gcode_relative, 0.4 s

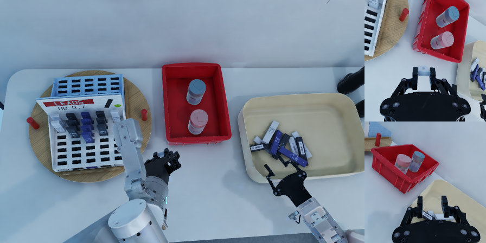R 459 -107 142, 87 47 -16, 48 -75 46, 31. L 470 179 206, 65 -16 -75, 24 -89 39, 19. Camera 300 203 868, 35 -10 -93, -3 -99 10

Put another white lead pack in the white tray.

T1 G91 G1 X22.5 Y-44.2 Z1.7 A-0.2 B13.6 C-8.0 S31.5
T2 G91 G1 X13.9 Y40.5 Z-3.1 A8.2 B1.3 C-4.1 S6.7
